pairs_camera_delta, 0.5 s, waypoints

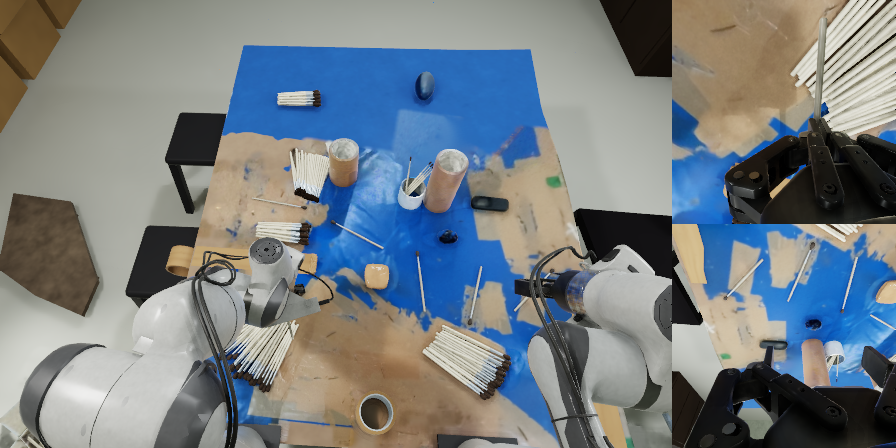R 419 123 799, 4 4 100, -100 -1 4, 88. L -145 224 1096, -1 50 87, -95 25 -16, 6. Camera 1140, 0 -49 -87

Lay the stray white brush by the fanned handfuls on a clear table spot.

L: position x=+131 y=+51 z=-18 rotation rx=+1.2 ry=+0.0 rz=-1.2 grip=-6
